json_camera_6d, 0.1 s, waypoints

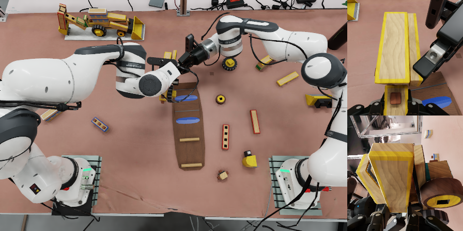R 3 -208 972, -81 56 -20, 4 39 92, 31. L -36 -170 993, 11 -22 97, 99 12 -9, 32. Camera 1057, -3 -31 -95
{"right": {"position": [0.003, -0.208, 0.972], "rotation": [-0.591, -0.734, 0.336, 0.042, 0.388, 0.921], "gripper": 0.031}, "left": {"position": [-0.036, -0.170, 0.993], "rotation": [0.091, -0.968, -0.232, 0.989, 0.115, -0.091], "gripper": 0.032}}

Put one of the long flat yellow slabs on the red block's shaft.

{"right": {"position": [0.006, -0.213, 0.972], "rotation": [-0.586, -0.725, 0.362, 0.029, 0.428, 0.903], "gripper": 0.043}, "left": {"position": [-0.034, -0.173, 0.990], "rotation": [0.090, -0.967, -0.239, 0.989, 0.116, -0.094], "gripper": 0.000}}
